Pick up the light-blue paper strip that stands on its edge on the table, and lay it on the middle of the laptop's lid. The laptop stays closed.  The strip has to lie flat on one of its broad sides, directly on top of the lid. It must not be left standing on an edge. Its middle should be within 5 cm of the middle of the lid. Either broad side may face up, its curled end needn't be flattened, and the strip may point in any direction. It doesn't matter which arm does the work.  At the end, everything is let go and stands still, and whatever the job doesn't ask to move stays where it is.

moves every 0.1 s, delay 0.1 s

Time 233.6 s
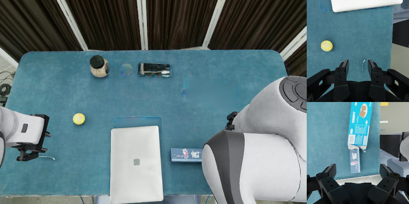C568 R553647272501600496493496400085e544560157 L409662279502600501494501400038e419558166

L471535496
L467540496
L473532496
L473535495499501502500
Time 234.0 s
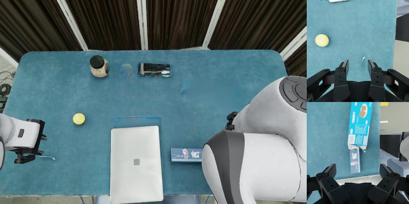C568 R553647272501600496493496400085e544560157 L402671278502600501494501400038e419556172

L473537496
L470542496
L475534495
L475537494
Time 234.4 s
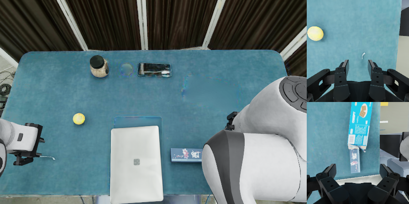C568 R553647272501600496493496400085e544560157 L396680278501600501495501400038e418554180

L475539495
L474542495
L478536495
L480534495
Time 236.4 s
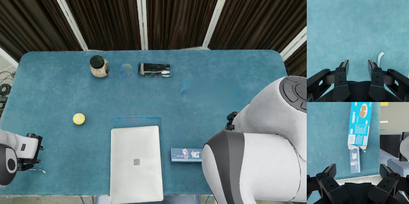C568 R553647272501600496493496400085e544560157 L382704275500600500494500400038e413553210

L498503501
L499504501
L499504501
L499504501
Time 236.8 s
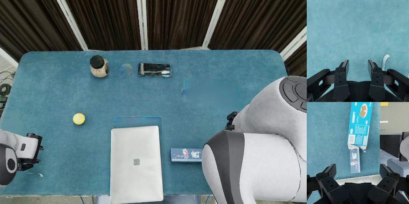C568 R553647272501600496493496400085e544560157 L382704275500600500494500400038e412553210

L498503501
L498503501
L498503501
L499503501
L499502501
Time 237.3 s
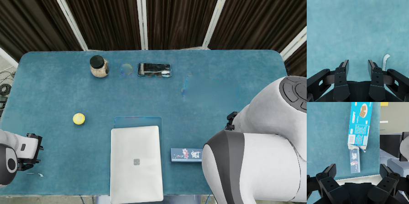C568 R553647272501600496493496400085e544560157 L382704275500600500494500400038e412553210

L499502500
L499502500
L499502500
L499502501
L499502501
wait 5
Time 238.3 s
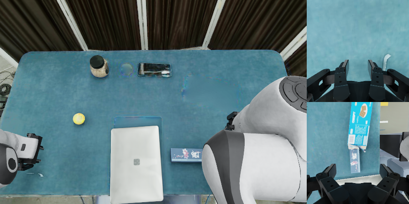C568 R553647272501600496493496400085e544560157 L382705276500600500493500400038e412553211

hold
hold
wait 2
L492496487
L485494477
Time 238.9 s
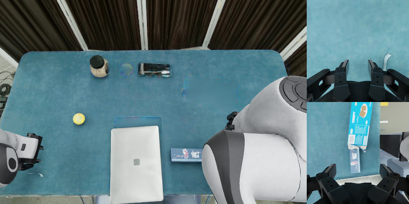C568 R553647272501600496493496400085e544560157 L382705276500600500493500400038e412553211

L481492470
L485491472
L489492473
L493494475
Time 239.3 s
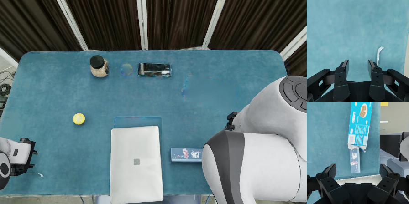C568 R553647272501600496493496400085e544560157 L376705270499600500494500400038e411553209

L494496476
L495497478
L496498481
L497497484
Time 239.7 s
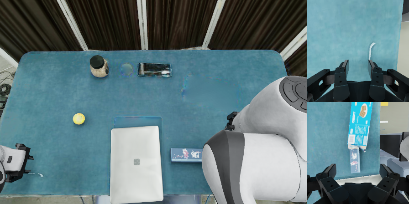C568 R553647272501600496493496400085e544560157 L373705265500600499494499400038e410553207

L497497485
L497497486
L497497486
L498497488
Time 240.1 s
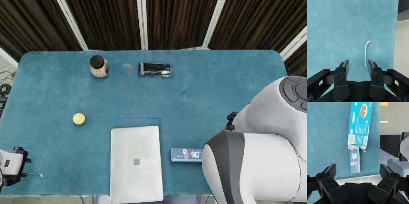C568 R553647272501600496493496400085e544560157 L372706263500600499494499400038e410553206

L500496491
L501496493
L502496494
L502496494
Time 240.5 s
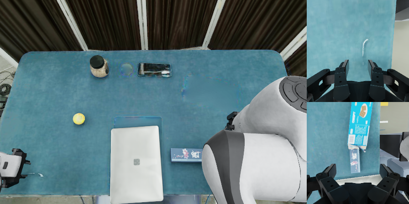C568 R553647272501600496493496400085e544560157 L371706262500600499494499400038e410553206

L502496494
L502496494
L502496494
L502496495
L503496496
L503496499
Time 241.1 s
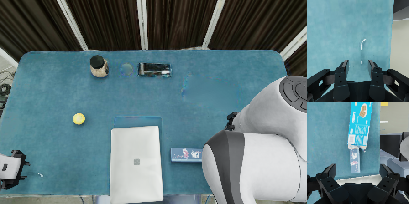C568 R553647272501600496493496400085e544560157 L371706260500600499493499400038e410553204

L502498500
L501499501
L501499500
hold
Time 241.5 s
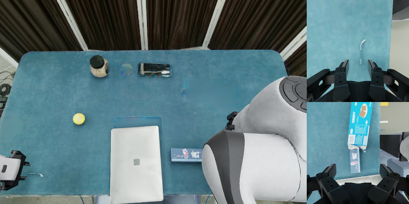C568 R553647272501600496493496400085e544560157 L371705260500600500493500400038e410553203

hold
L499511498
L498522495499498500500
L497529495
L497534495498497500500
L497532497497499501500
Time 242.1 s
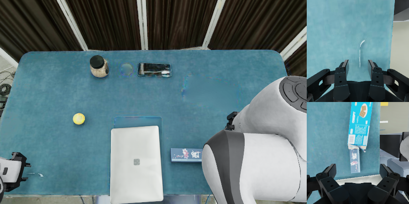C568 R553647272501600496493496400085e544560157 L371708259501600503495503400038e409553206

L497528499496500501500
L497521502496501501462
L497514505497501501462
L495509505498501501466
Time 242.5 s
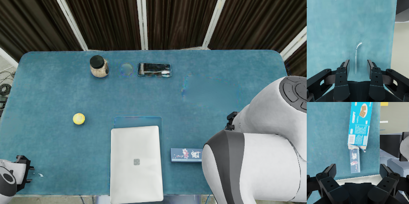C568 R553647272501600496493496400085e544560157 L372714257501600502496502400030e409555217

L495507505498500501475
L495506504499500501485
L496506503498500501494
L496506503
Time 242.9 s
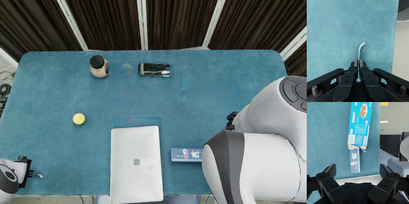C568 R553647272501600496493496400085e544560157 L371715258500600501496501400002e409556219

L497506503
L497506503
L497506503
L497506503
L497506503
L497506503
L498495502
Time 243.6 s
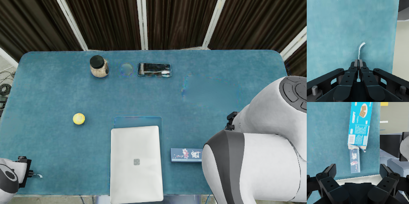C568 R553647272501600496493496400085e544560157 L371715258500600501495501400002e408556219

L498484502
L503467502
L511451502501498498499
L513454503502497497499
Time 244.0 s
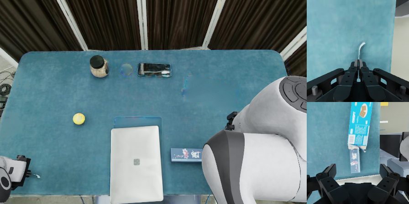C568 R553647272501600496493496400085e544560157 L369713258497600497493497400002e408555215

L512463503504497497499
L509477499504497497499
L509488495502498498499
L509495493
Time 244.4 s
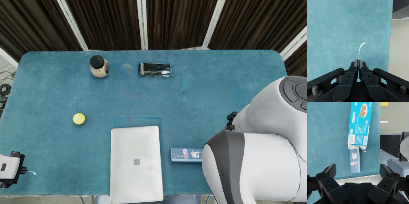C568 R553647272501600496493496400085e544560157 L370704260498600500494499400002e409553200

L508496494
L507496495
L506495495
L506495496
L506495496
L506495496
L506495496
L506495496
